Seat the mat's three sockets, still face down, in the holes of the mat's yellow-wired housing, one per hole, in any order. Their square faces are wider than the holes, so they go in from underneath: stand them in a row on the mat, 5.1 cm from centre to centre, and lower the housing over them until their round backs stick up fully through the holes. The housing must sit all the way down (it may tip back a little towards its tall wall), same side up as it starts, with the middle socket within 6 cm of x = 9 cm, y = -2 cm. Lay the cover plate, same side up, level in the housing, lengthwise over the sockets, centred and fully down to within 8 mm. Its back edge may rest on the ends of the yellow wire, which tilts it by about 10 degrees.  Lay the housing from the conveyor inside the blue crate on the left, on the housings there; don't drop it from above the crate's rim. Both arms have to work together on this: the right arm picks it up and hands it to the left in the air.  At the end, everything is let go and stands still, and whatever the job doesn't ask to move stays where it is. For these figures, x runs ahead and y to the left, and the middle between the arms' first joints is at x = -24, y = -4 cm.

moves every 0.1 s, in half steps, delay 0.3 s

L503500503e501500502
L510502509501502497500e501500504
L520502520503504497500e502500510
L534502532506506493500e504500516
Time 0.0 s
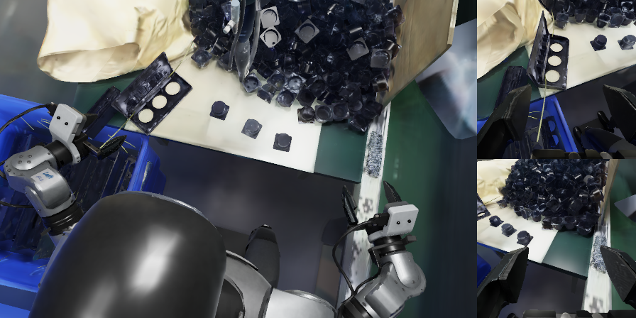C577 R562655271486531594599509512080e531639199 L431656302551558564582492443080e428646238

L548502542508506493500e504500522
L559504548507508491500e505500524
L570506550505508492500e505500530
L579508551505508490500e506498534
L589510550502508489500e509498535
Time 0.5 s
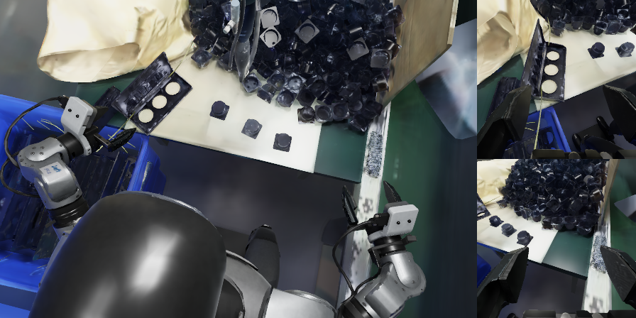C577 R562655271486531594599509512080e531639199 L438657309555553565579491440080e429646241

L595512547500508489500e508496538
L599516542497508493500e509494540
L603522534494508496500e510494539
L602528526493506498500e512492538
L596532517491504504500e512492536
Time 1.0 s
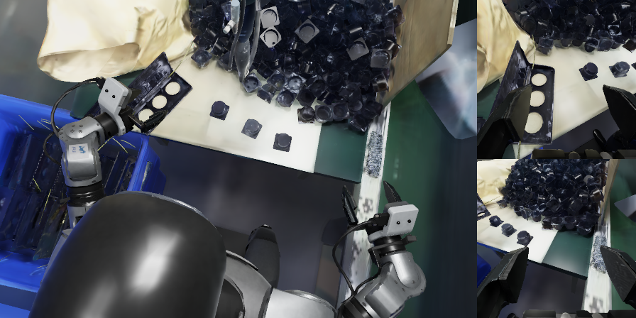C577 R562655271486531594599509512080e531639199 L456660320561548563576487436080e430645248

L589536509489504506500e512490536
L581536504489504511500e513490536
L568540498490502512500e513488534
L558540495491500516500e512488532
L546540491490498519500e511488528
